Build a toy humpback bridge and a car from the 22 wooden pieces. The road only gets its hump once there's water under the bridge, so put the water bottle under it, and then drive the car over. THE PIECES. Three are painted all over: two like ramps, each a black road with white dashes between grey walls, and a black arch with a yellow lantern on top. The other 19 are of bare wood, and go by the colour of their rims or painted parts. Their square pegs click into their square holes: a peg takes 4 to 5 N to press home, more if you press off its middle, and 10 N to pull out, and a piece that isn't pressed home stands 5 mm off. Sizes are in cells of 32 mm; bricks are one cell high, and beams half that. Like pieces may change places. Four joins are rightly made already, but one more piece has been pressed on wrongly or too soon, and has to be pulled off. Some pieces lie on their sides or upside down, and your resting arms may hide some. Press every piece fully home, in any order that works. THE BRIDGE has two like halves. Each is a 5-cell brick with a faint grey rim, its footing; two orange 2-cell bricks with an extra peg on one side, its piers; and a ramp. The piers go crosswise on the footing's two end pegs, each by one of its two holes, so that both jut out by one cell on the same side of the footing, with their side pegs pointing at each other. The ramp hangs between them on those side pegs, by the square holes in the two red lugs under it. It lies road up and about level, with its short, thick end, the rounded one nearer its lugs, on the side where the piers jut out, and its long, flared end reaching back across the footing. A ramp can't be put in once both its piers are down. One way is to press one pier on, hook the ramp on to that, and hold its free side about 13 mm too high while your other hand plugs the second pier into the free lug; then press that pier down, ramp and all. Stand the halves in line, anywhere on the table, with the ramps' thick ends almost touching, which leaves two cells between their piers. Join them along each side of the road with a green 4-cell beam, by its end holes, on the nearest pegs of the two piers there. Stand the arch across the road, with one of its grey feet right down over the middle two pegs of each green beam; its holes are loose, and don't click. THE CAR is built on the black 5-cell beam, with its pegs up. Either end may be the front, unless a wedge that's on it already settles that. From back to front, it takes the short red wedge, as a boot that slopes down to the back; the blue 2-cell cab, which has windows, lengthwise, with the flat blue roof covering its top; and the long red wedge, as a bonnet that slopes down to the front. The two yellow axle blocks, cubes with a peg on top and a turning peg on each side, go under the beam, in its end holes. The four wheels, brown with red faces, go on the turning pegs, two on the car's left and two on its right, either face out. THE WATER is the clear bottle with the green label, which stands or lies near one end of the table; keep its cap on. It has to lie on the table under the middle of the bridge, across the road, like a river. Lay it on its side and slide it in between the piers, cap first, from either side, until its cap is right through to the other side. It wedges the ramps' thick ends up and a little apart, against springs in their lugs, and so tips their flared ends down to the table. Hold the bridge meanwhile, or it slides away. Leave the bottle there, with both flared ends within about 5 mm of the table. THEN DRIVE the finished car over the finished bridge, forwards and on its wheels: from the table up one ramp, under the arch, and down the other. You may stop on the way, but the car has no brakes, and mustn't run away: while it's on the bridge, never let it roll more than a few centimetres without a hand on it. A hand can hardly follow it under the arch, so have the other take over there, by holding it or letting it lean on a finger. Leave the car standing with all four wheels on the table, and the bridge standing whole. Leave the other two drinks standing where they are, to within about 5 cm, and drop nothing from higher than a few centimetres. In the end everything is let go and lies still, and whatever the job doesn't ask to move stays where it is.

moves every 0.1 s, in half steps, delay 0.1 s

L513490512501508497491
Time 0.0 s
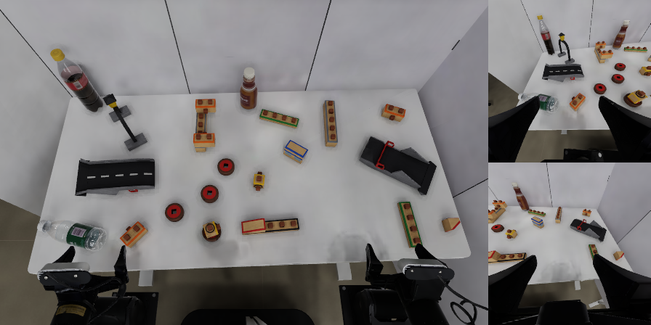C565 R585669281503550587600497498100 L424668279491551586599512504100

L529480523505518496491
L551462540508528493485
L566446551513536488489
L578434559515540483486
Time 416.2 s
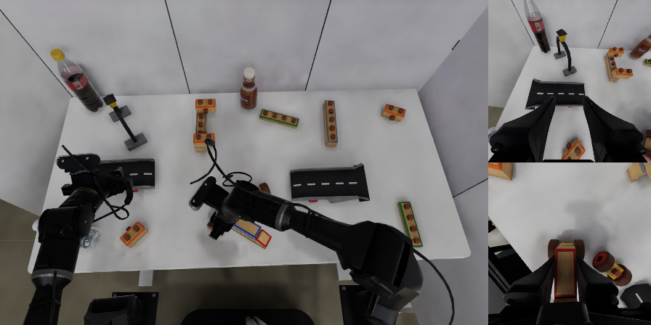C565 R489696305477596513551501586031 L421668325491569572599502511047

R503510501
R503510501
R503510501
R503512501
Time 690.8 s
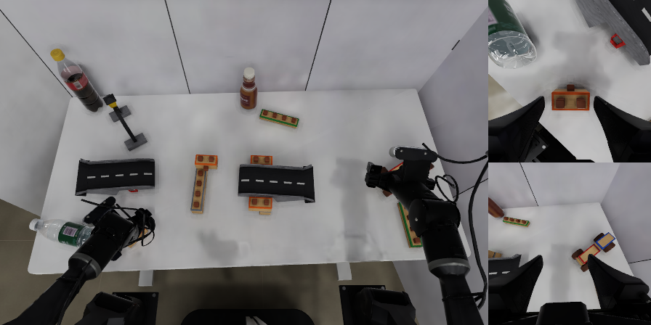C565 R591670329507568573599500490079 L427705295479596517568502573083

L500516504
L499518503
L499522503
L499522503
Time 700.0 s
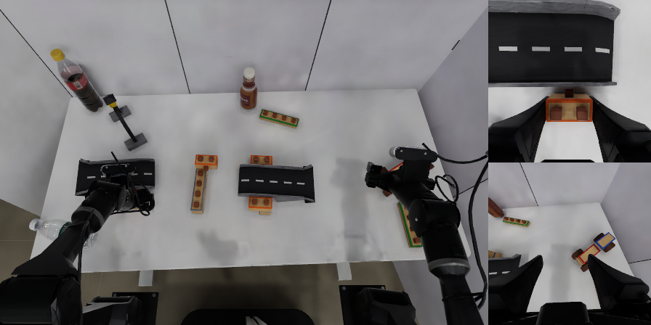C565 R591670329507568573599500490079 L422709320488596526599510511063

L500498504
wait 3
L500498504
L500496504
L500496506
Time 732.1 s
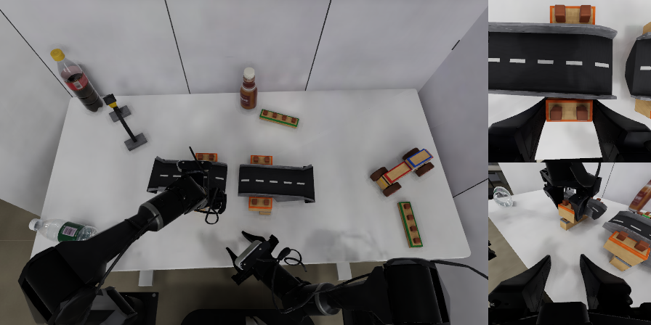C565 R497702291438547563571498570051 L473699318499596527600502498063

L503516497
L501514497
L503514497
L503516497
L501514497
L501514497
L501516497
L503514497
L503514497
L503510497
L503506497
L506506498
L506506498
L507506497
L507506497
L509506496
L510508498
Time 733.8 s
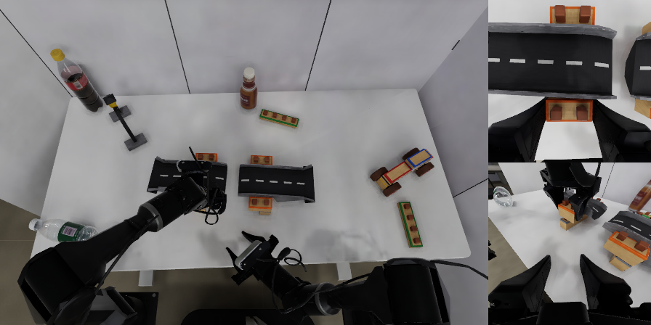C565 R497702291438547563571498570051 L474699318499596528600501498063

L510508498
L512508497
L510510498
L508514499
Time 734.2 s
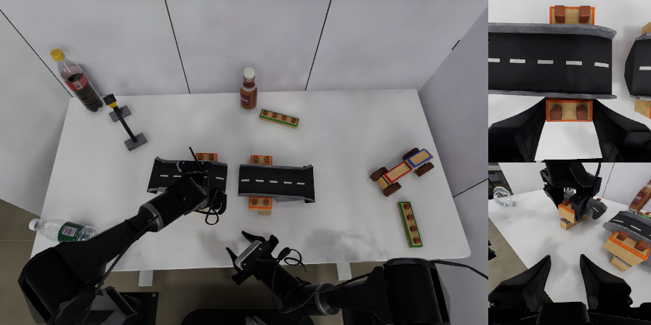C565 R497702291438547563571498570051 L474699318499596528600501498063

L506514498
L506514498
L506514500
L506514500
L506514498
L506514498
L506514498
L506514500
L506516498
L506514498
L506514498
L506514498
L506514498
L506514498
L506514498
L506508498496502500490
L506502498494502500490
L506498500493502499490
L504492500493500499490
L504490498
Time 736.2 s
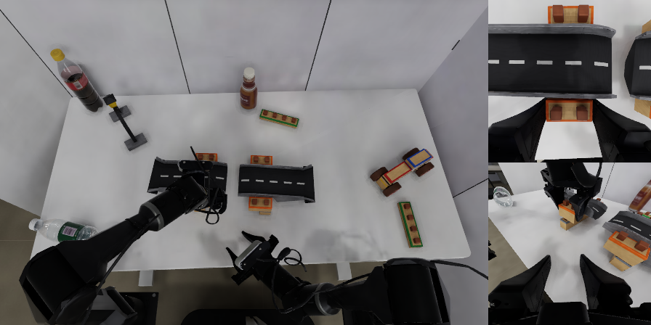C565 R497702291438547563571498570051 L474699318499596527600502497063

L504488498
L504488500
L504486500
L504488500
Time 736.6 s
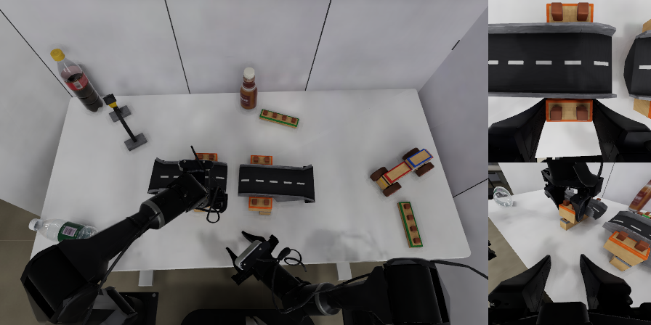C565 R497702291438547563571498570051 L474700318499597525600502497063

L503492503
L503492503
L503494503
L503494501
L503496501
L503496501
L503496501
L503496501
L503496501
L503494501
L503496501
L502494499
L503494501
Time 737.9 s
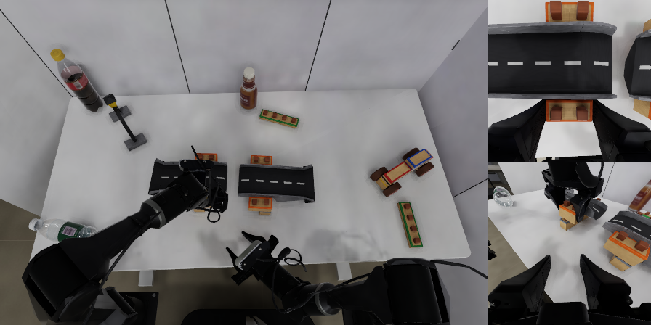C565 R497702291438547563571498570051 L474700318499597524600501498063

L501492502
L501492502
L501492502
L501492502
L503492501
L501494502
L501496502
hold
L501498502
L501500502
L500502500
hold
L500504500
L502504499504500498490
L502506499
L502508499506500500490
L502506499506500500490
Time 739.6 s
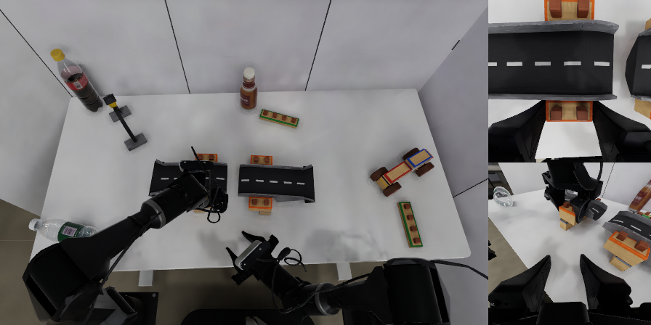C565 R497702291438547563571498570051 L475701318500597524600501498063

L502504499
hold
hold
hold
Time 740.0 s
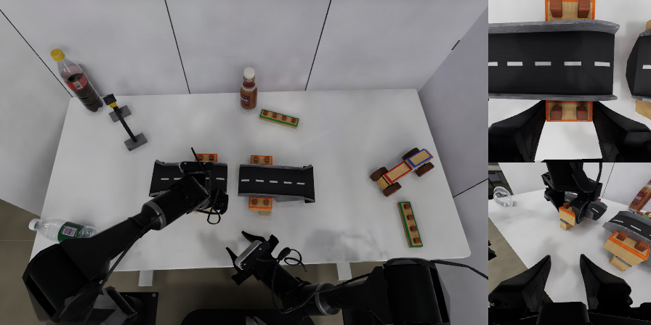C565 R497702291438547563571498570051 L475701318499597526600501498063

hold
hold
hold
hold
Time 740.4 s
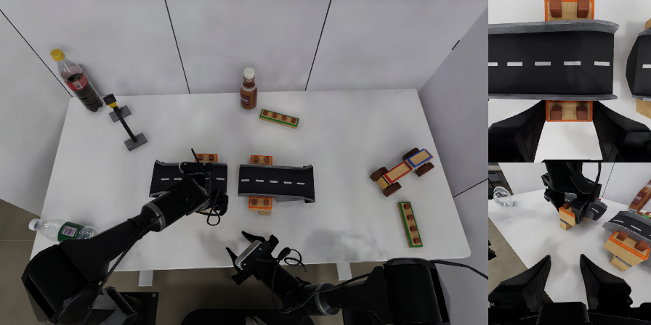C565 R497702291438547563571498570051 L475701318499596527600501498063

hold
L498506496496500502490
L494510491495500504490
L494514490493500505490
L493518488491500506490
L492520486491500506490
L490522487491500506490
L490520487491500506490
L490518487492500507490
L490518487492500507490
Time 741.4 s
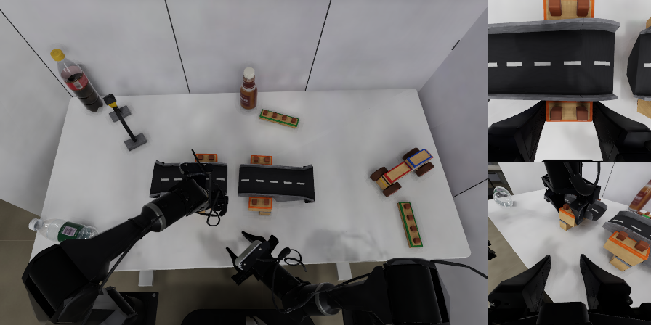C565 R497702291438547563571498570051 L475702318500596527600501498063

L490518487491500506490
L486526482489498509490
L482534477485498510490
L477542470482498514490
L475552465478498515490
L476550467480498515490
L476548469480498515490
L489524483488498507490
L498502496496500502490
L495510493495500504490
L494512491493500505490
L495506493495500504490
L497498499498500501490
L500498500
L502498504502500499490
L502494504
L501488502
L501484502
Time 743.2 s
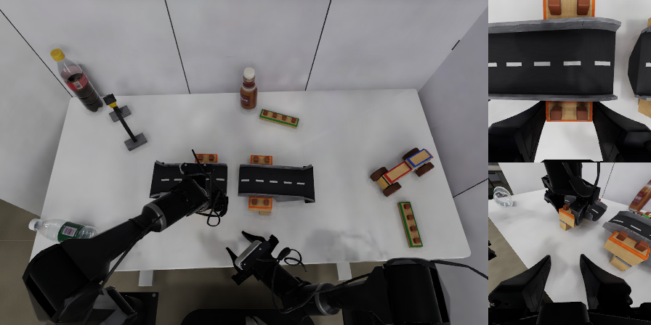C565 R497702291438547563571498570051 L475702318499596527600501498063

L501480502
L501476502
L501474502
L502474504
L502474504
L502476506
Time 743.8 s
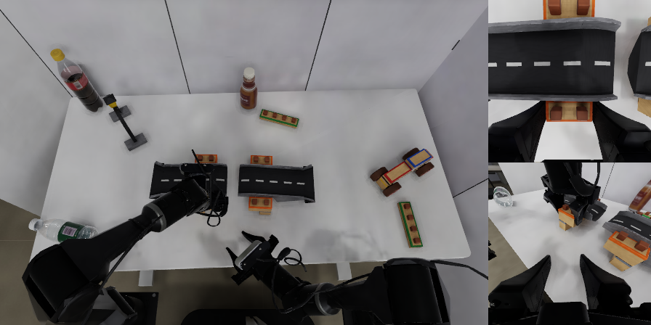C565 R497702291438547563571498570051 L475702317499597526600502498063

L502476506
L503476507
L503476507
L503476507
L503476507
L503476507
L503480507
